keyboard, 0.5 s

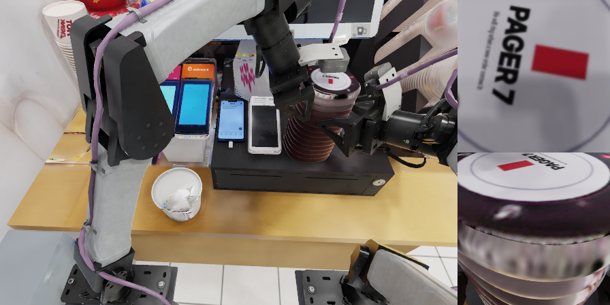R 207 331 351, -64 33 70, 74 3 67, 88. L 139 322 385, 49 87 -7, -8 -4 -100, 88. Camera 561, -2 79 62, 100 2 0

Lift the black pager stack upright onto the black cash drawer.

R> a2 r4 s7 k1 q1 j1 z2 L> a16 r7 s4 k2 q1 j1 z2
